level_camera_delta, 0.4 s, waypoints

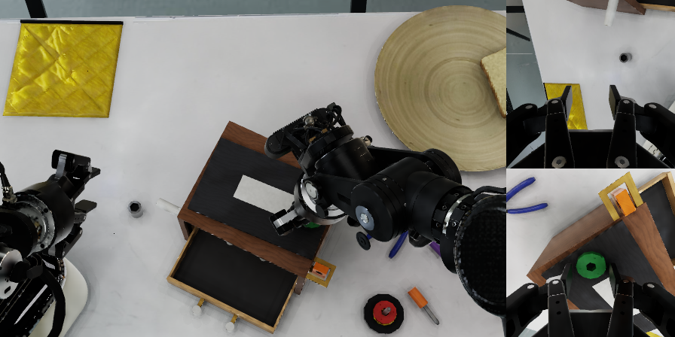R 80 1023 296, -7 99 11, -86 0 -51, 47. L -220 975 314, 23 82 53, -17 57 -81, 45. Camera 1175, 0 94 33, 100 0 0

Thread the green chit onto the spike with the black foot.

R500500500501500500453 L500500500500500500502
